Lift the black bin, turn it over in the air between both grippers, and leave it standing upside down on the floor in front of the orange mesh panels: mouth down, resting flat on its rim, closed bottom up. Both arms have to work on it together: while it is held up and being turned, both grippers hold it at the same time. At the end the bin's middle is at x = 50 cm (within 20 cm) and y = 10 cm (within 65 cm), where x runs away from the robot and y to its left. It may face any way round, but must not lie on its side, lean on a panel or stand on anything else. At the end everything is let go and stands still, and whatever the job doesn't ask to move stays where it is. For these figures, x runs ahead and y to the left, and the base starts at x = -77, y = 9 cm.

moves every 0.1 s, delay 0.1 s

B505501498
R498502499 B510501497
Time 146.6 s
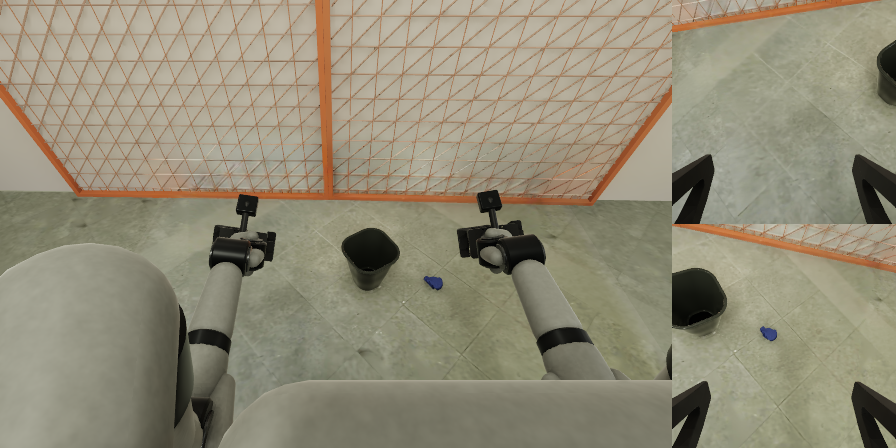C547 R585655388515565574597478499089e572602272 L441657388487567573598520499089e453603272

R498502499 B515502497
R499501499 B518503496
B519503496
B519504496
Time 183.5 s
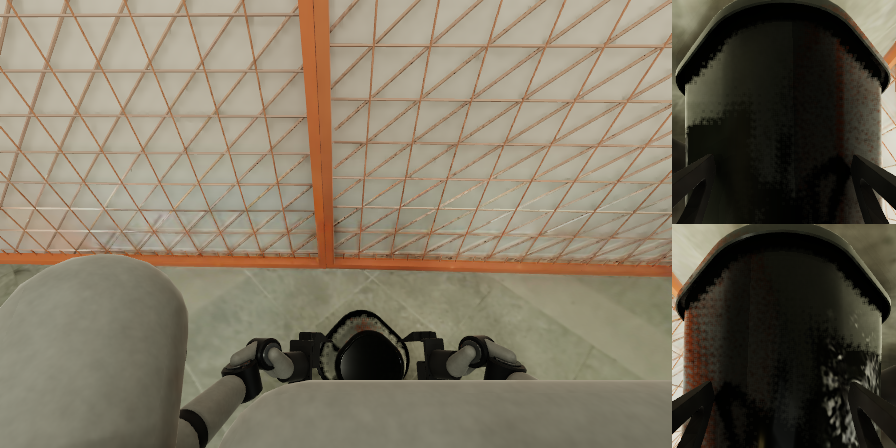C547 R533699327437571532501542409085e580601263 L492698327564570532500458591086e444601263

R475489501499498506500e488493511 L522492500498502495500
R475486504501498506500 L523488502501502495500
R476485506503498506500 L523487504503502495500
R476488504503498506500 L524489503502502495500
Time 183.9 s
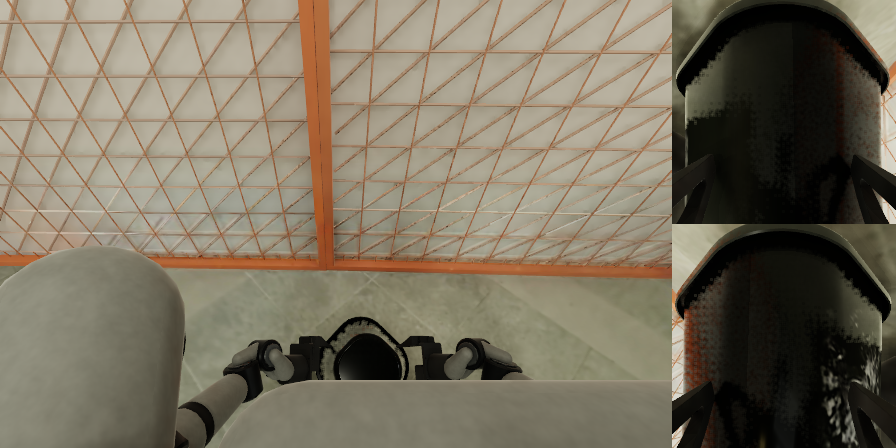C547 R532701327437572529501539408085e578601266 L492701327564571530500461592086e445601266

R476488504503498506500 L523490501502502495500
R476488504503498506500 L523491501501502495500
R476488504503499506500 L523490501501502495500
R476488504503499506500 L523490501502502495500
R476493503503498506500 L523495501502502495500
R476498503503498506500 L523500500501502495500
R476499505502499506500 L522502502501502495500
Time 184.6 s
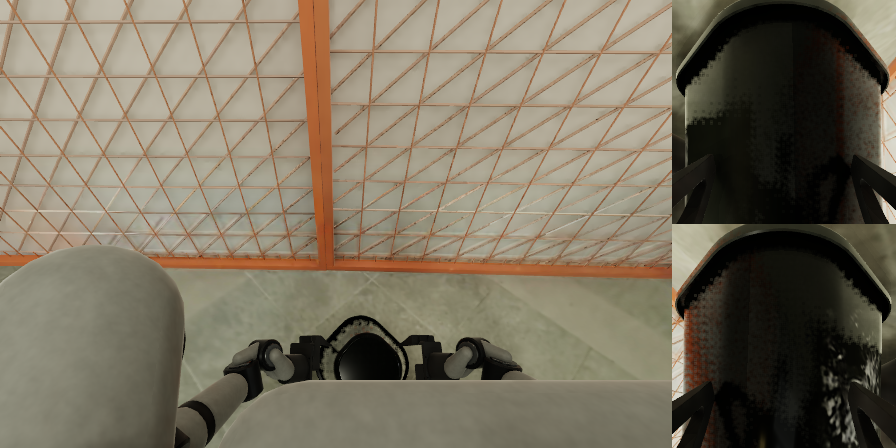C547 R532703326436571529501539408085e576601268 L492703326564571530500461592086e447601268

R477497509503499506500 L521499506502502495500
R480496513506500504500 L518498511505501497500
R483496518509501501500 L516498515508499500500
R487498518509503500500 L513499515509499501500
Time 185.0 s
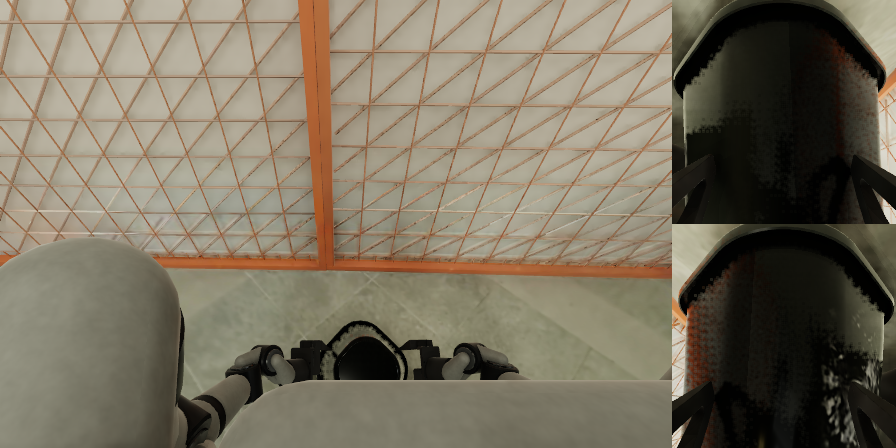C547 R532706328437571533502543410084e572601272 L492706328562571533500457590086e451601272

R491500516508503499500 L509502513508499502500
R494501512507502499500 L507502510505498502500
R496501510506502499500 L503503507504498502500e508501502
R499498507503502500514 L500500504503500501514
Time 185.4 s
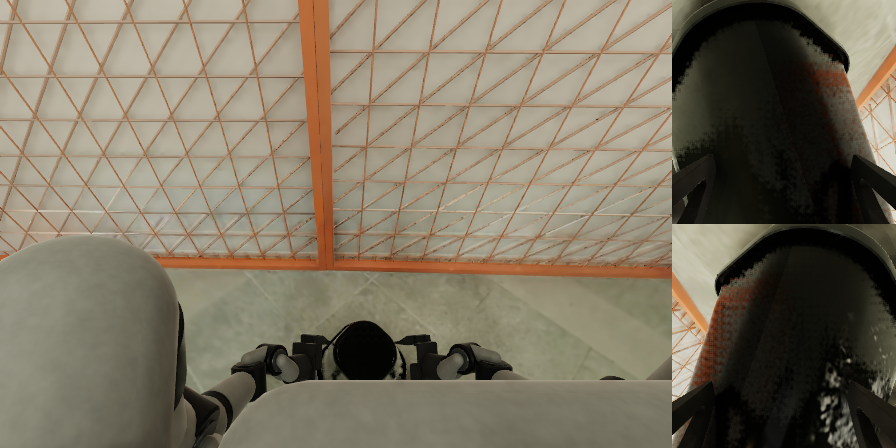C547 R532708332441570540501551414084e571601274 L491708332558571541501449586086e452601273

R503495506502501501506 L499497502
R509492503 L493493500
R512490501 L487492500
R522488495 L478490494500500500500
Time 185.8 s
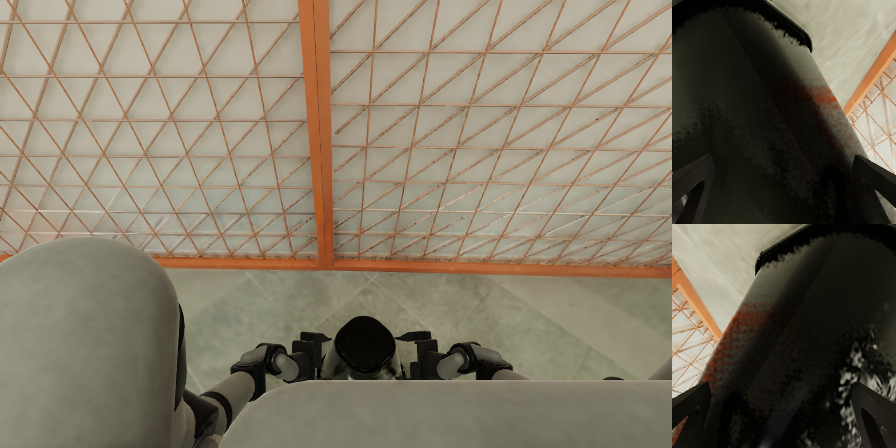C547 R534705335441568543500553415089e573600272 L490705334559569542500448585088e451601271

R525490489499499501500 L477490488499501499500e480500477
R521495485 L480495486
R517496488499499501500e509501486 L483497488498501499500
R511493492500499503500e506502487 L486494492
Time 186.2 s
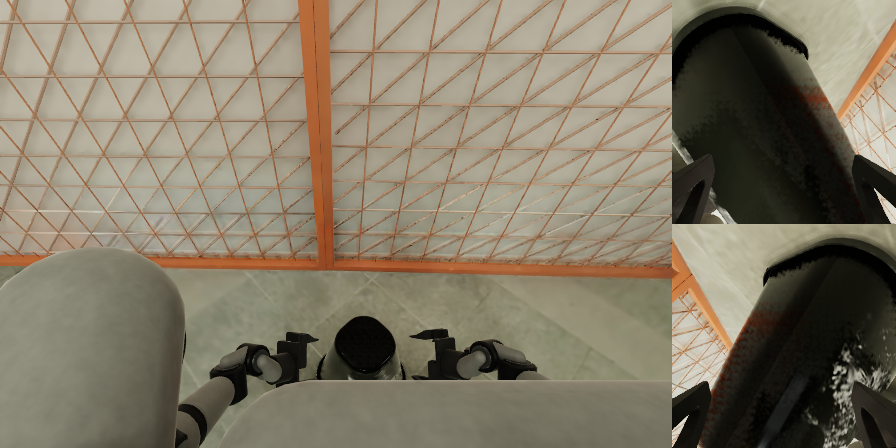C547 R542702332440568542500552415089e580600268 L483703330561568541500449586088e445601266

R510494493500499503500 L486493495500501498500
R511496492 L487495496
R511496495500499501500 L490496497
R509495497 L490496497500500499500
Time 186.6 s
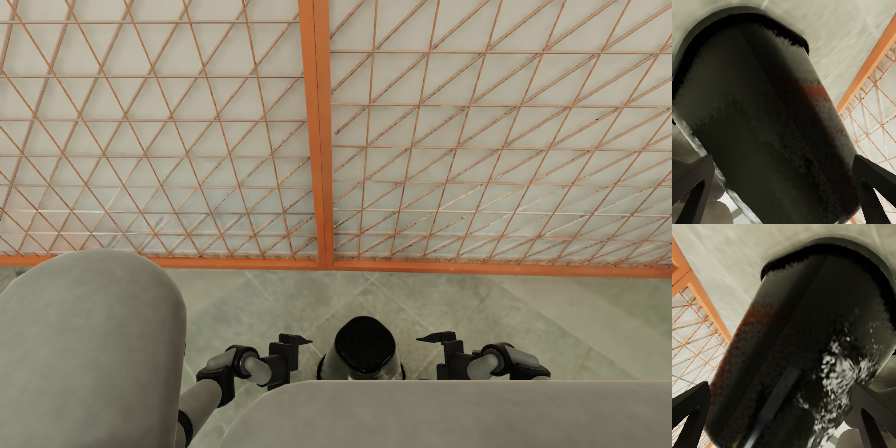C547 R545700330437567540501552415089e581600265 L479701329562567540500448586088e442600264

R508495498500500502500 L490496496
R510495498 L491497497
R509495498 L490497497500500499500
R507496499 L494496499
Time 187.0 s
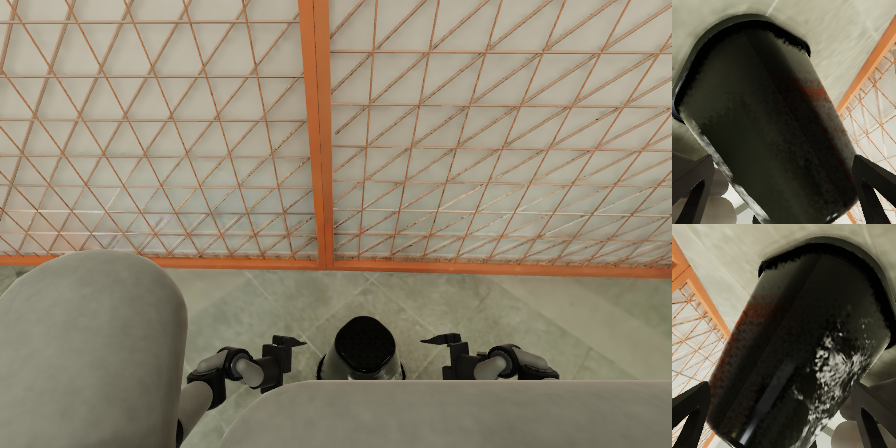C547 R547700329436566540501552415089e583599265 L476700328564566539501448586088e440599264

R504496500 L496498500
R501497500 L496500500
R501498500 L497499500
R501498499 L497499500e503502497
